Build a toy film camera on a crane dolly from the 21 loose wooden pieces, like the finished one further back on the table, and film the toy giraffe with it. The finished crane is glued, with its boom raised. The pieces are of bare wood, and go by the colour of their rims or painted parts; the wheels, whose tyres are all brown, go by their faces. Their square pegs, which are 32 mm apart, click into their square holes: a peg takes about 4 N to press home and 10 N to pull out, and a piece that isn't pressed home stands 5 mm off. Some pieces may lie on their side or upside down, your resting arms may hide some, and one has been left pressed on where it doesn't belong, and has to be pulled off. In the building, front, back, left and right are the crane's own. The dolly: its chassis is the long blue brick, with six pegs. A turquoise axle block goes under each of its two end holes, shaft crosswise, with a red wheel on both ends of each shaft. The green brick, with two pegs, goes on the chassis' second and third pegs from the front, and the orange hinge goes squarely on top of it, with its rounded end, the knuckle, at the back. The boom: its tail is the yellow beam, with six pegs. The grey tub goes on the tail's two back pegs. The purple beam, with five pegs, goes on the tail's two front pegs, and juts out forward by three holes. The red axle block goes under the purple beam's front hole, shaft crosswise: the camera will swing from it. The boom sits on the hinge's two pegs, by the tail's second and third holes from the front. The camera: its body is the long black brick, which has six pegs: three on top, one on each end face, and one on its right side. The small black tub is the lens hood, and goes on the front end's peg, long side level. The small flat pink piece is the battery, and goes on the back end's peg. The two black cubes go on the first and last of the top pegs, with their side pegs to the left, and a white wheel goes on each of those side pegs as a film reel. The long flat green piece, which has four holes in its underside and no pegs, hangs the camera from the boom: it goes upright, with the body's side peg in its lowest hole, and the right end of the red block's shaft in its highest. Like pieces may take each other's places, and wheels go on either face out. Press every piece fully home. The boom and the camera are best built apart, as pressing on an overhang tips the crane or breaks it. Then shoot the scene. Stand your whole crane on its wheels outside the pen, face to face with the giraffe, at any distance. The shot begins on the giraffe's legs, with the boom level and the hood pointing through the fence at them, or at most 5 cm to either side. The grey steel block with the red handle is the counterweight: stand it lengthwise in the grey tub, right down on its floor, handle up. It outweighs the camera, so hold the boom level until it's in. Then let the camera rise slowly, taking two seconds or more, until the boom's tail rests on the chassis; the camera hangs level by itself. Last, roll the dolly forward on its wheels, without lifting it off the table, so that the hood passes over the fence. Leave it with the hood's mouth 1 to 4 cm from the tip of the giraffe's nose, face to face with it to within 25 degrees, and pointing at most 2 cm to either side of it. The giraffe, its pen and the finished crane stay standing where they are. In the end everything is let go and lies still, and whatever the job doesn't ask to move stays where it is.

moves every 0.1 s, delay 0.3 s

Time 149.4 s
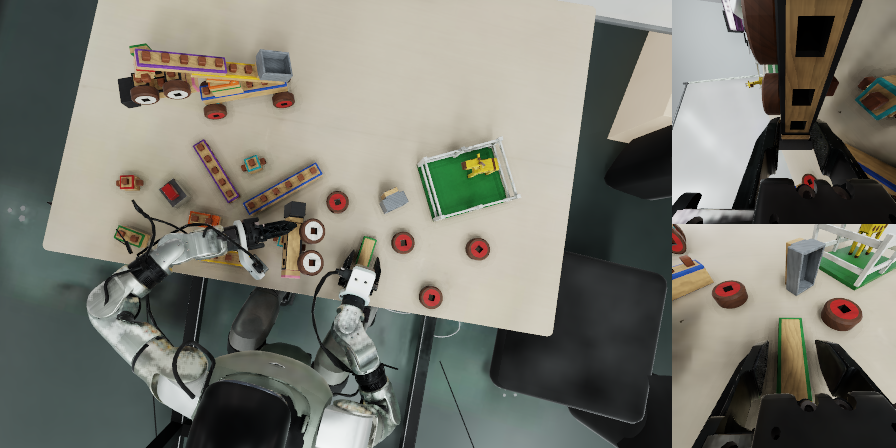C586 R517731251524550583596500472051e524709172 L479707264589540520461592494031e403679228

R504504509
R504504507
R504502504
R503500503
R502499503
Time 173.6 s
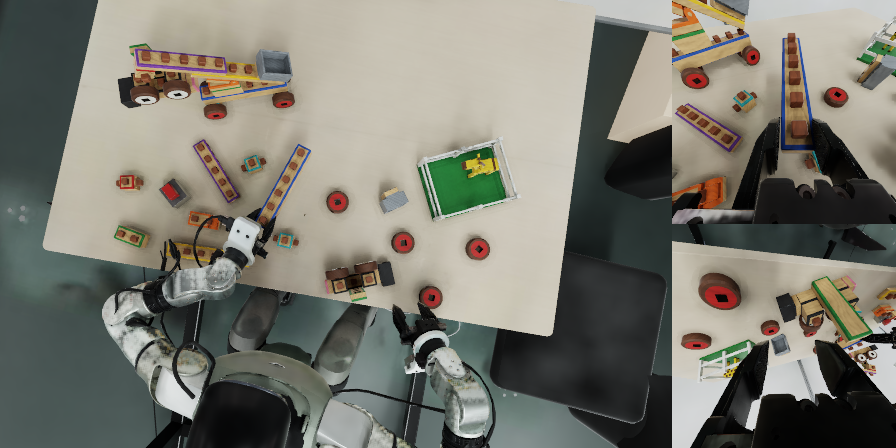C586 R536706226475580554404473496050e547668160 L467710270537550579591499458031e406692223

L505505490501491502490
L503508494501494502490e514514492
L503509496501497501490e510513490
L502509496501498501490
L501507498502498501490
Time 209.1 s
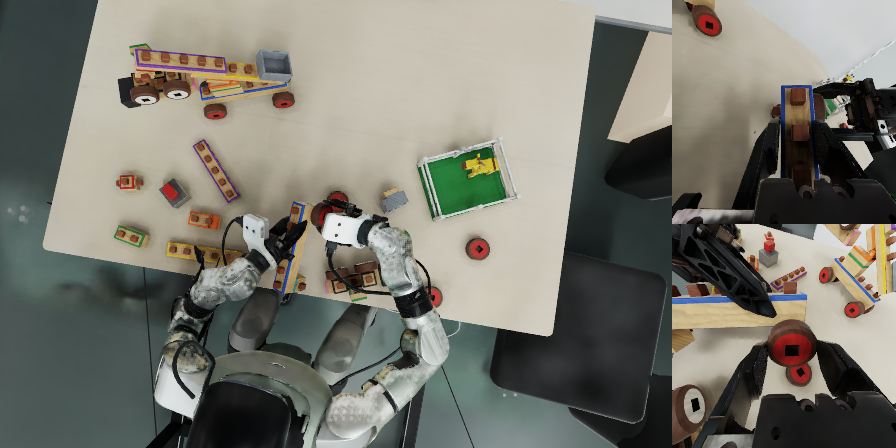C586 R491708271424557533525478594051e540681211 L482705269561538570575443466031e423711215

R501498499 L498500500500499501490
hold
hold
hold
hold
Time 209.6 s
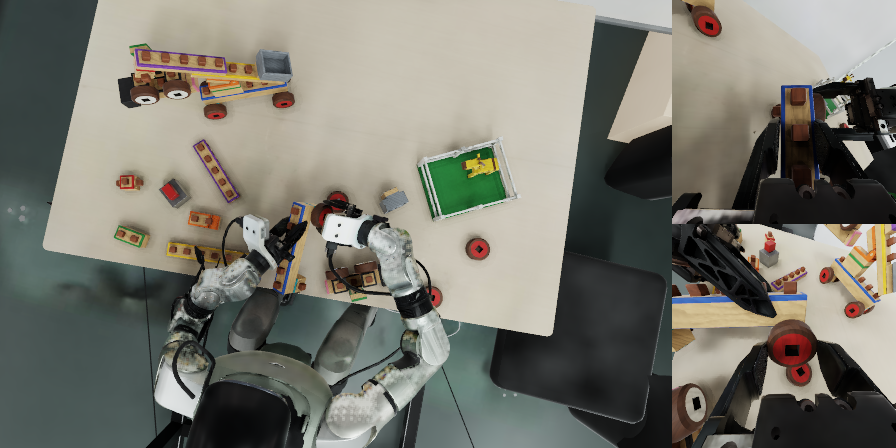C586 R491708270425557533524478594051e540681211 L482705268561538570575443466031e423711215

hold
R500499500500501501521
R501500500500501501521
R500500500500500500518
hold
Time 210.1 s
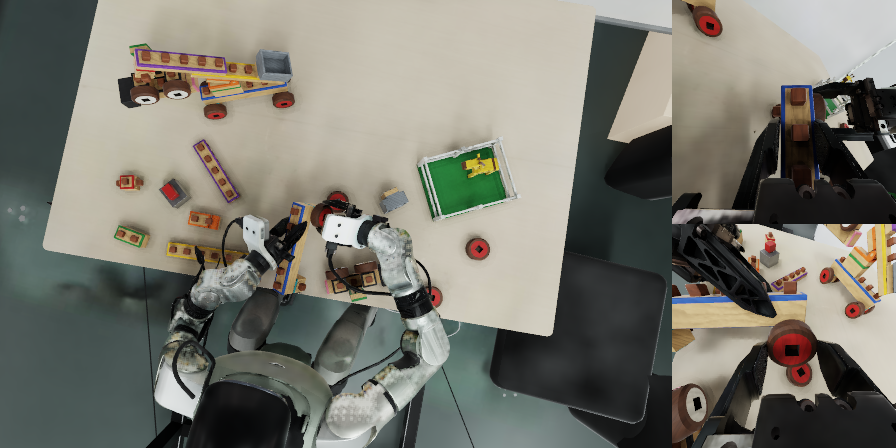C586 R491708270424557533524478595053e540681211 L482705268560538570575443466031e423711215

hold
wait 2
R511492495500500501500
R522485489
R529484481499502506500
R528487476498503510500
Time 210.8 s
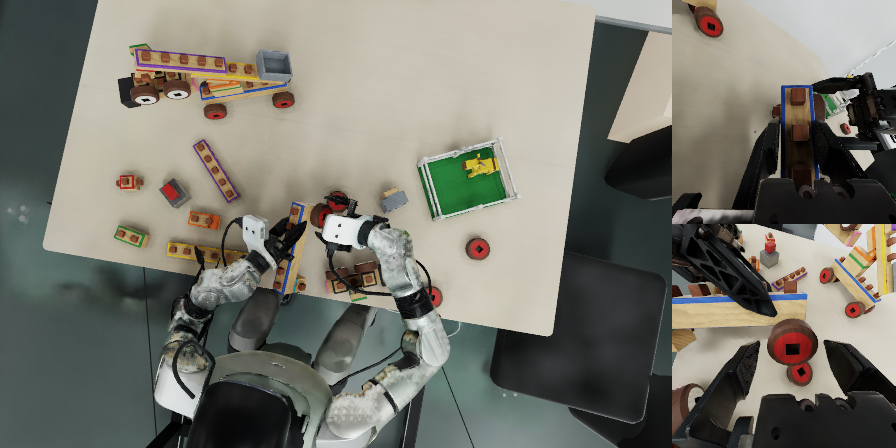C586 R492707270425557533525478594071e542680209 L482705268560538570575443466031e423711215

R525490476498503512500
R524490476499504513500
R525492474499505514500
R525493474499506514500
R525491475500506514500
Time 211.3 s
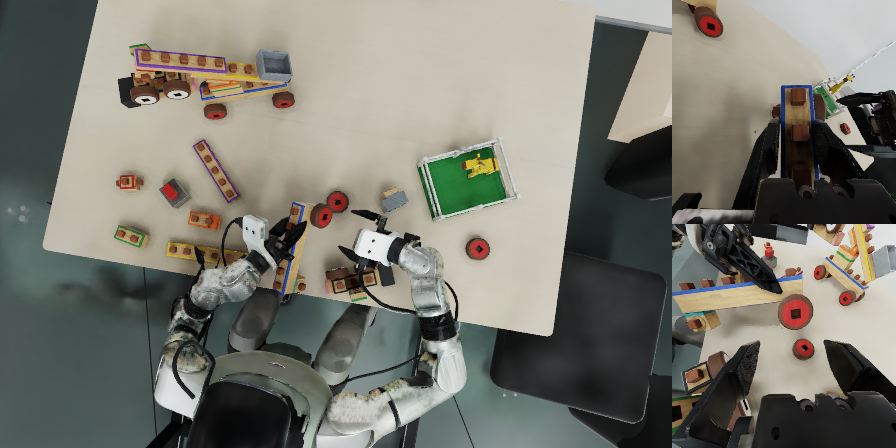C586 R506704261421550536533486593071e548679198 L482705268560538570575443466031e423711215

R526491475501508513500
R529492475501509512500
R530492476502510511500e501496469
R530492476502511511500e499496471
R533492475502512510500
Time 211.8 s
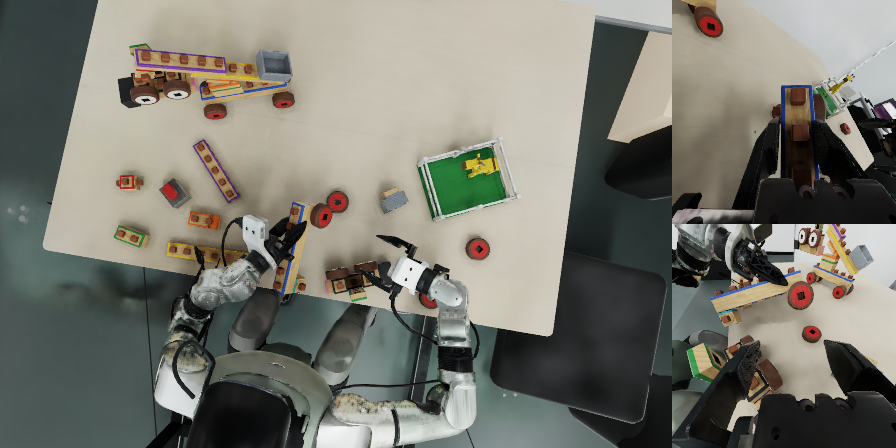C586 R519704248417536544546497589071e551678183 L482705268560538570575443466031e423711215

R523491485502508506500
R523494485502509505500
R526499480501511505500
R532502474500514505500
R533502476502515504500
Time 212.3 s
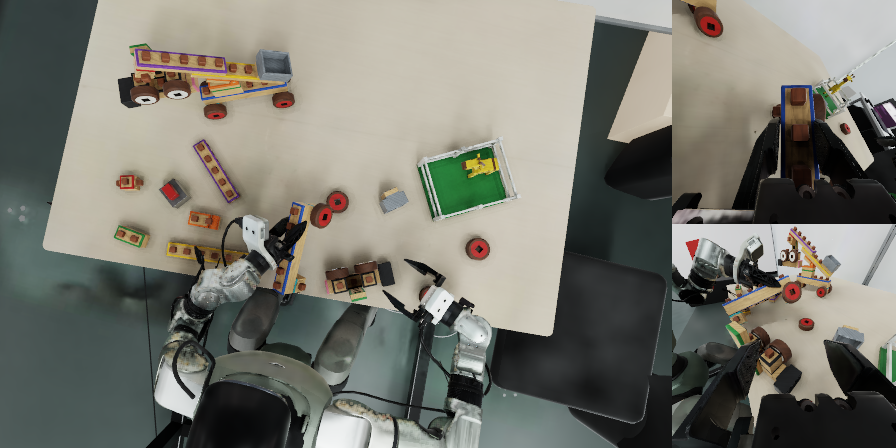C586 R529702239420524555558503582071e550676172 L482705268560538570575443466031e423711215

R533505476502516503500
R531507477501515503500
R529514477500516501500
R529520478499517499500
R526523479499516499500
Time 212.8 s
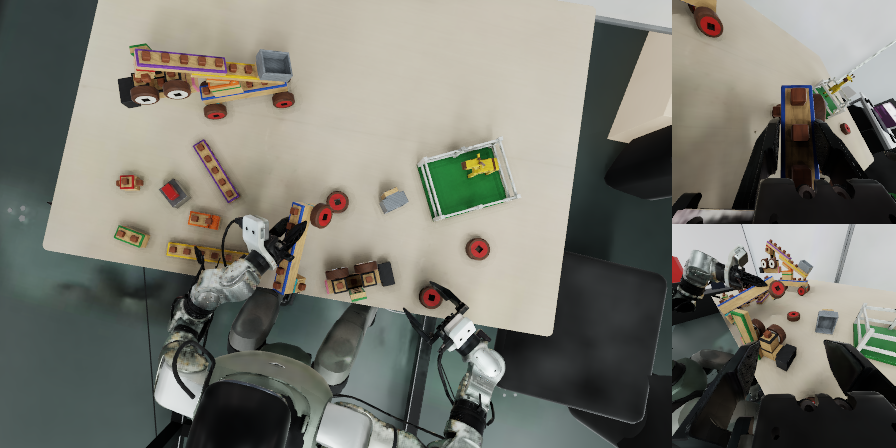C586 R542705228433519572574508567071e548675164 L482705268560538570575443466031e423711215

R522529482498515497500
R518535483496514496500
R513537484495512495500
R510533485495510496500
R507528488495508496500
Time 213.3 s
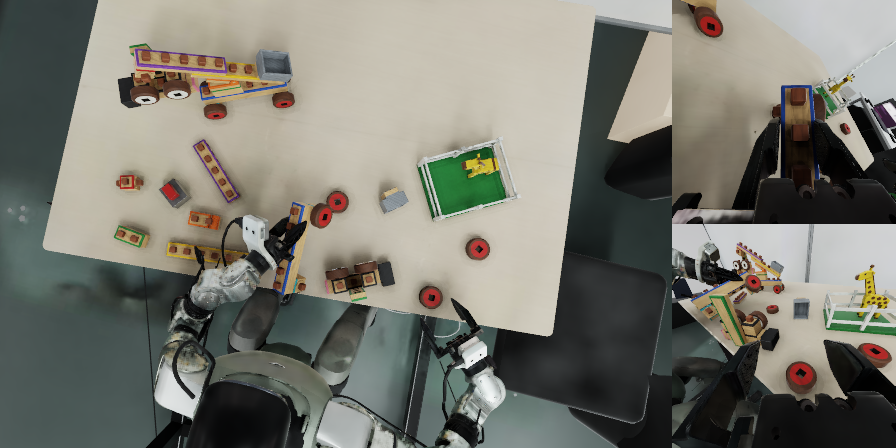C586 R552713222452517586587506548071e545681159 L482705268560538570575443466031e423711215

R505525491495506497500
R503522493495505497500
R502520493495504498500
R501517492495503498500
R501516493495503498500
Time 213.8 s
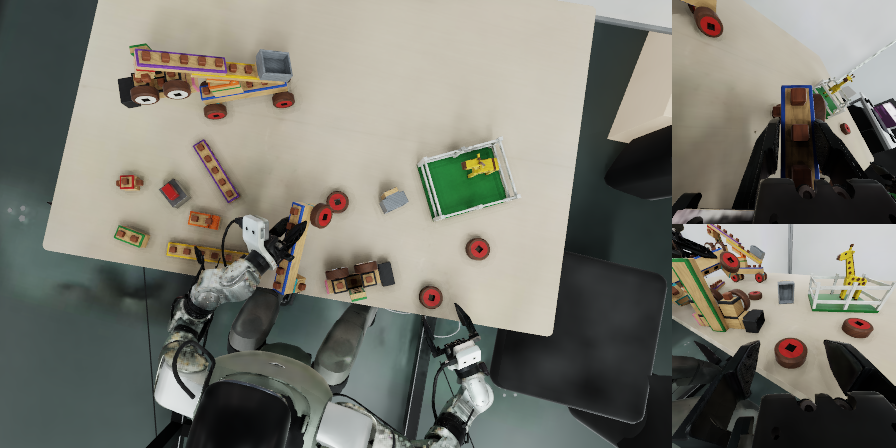C586 R556723221463520591593502537071e542687159 L482705268560538570575443466031e423711215

R501516492495502499500
R501516493495502499500
R500514492496502499500
R499512491496501499500
R499509492496500500500
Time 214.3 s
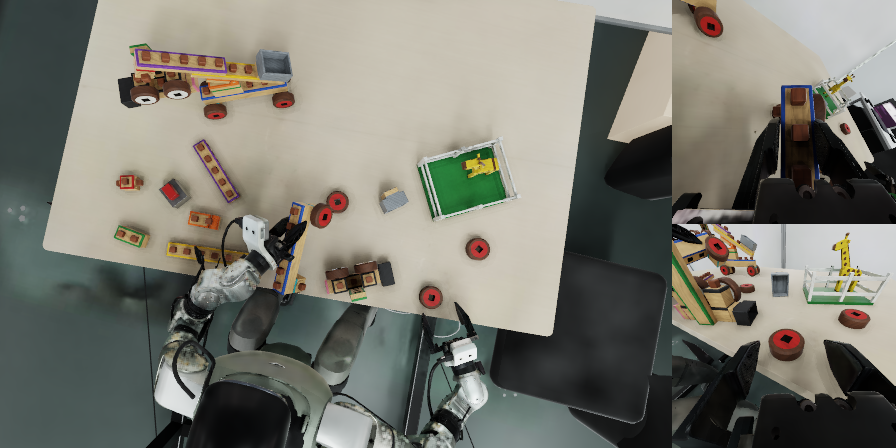C586 R557727222468522592595500533071e541690160 L482705268560538570575443466031e423711215

R499507492496500500500
R498507492496500500500
R498507492496500500500
R498505495497499500500
R499502497
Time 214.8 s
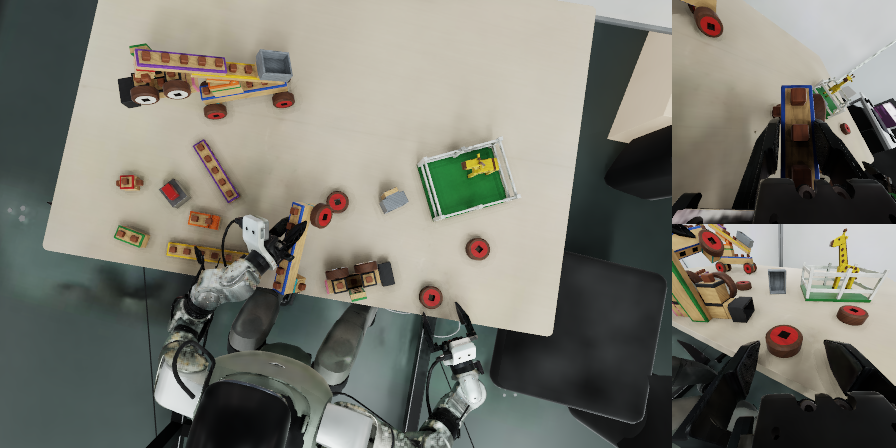C586 R557728221470523592595500531071e541691161 L482705268560538570575443466031e423711215

R500501498
hold
hold
hold
R497502507
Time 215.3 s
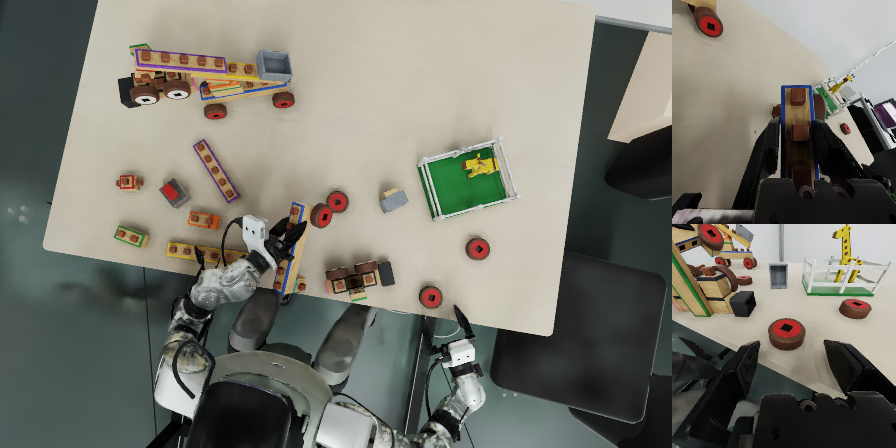C586 R557729220469525592595500532071e541691160 L482705268560538570575443466031e423711215

R494504513
R492504517
R492503516
R495502510
R496501508
R497501508
R496501510
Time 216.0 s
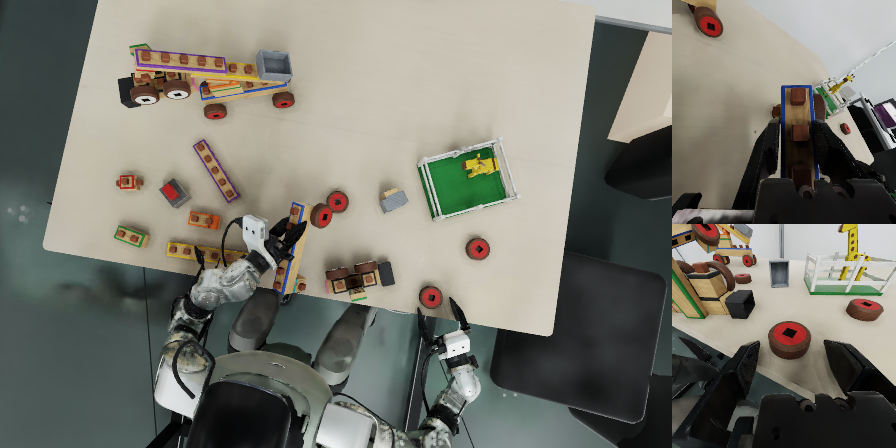C586 R555731224469526591595501532071e541691162 L482705268560538570575443466031e423711215

R496502511
R496502510
R496502509
R498501505
R498500503
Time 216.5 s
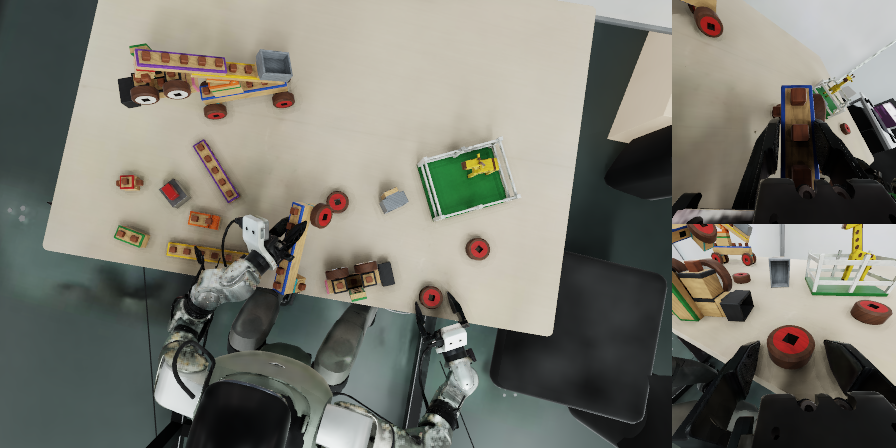C586 R554732228469527591595500532071e541692163 L482705268560538570575443466031e423711215

R499499503
R499499503
R498499502
R499499502
hold
hold
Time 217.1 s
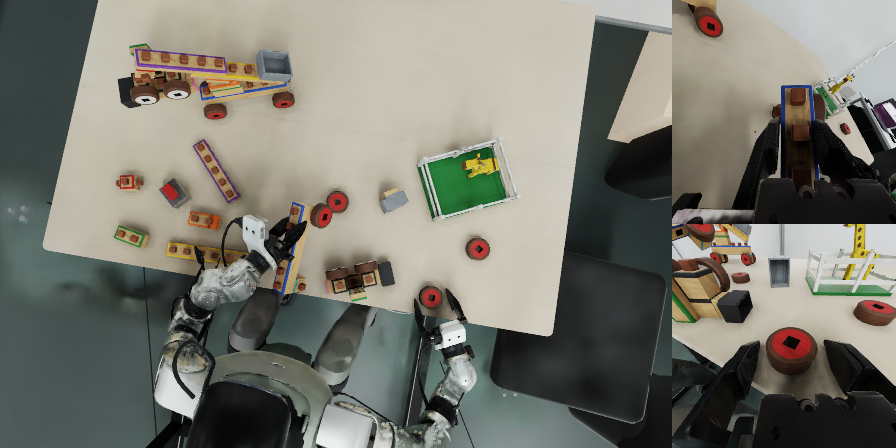C586 R553732228469526591595501532071e541692164 L482705268560538570575443466031e423711215

hold
hold
R500500500500500500460
R500500500500500500460
R500500500500500500460
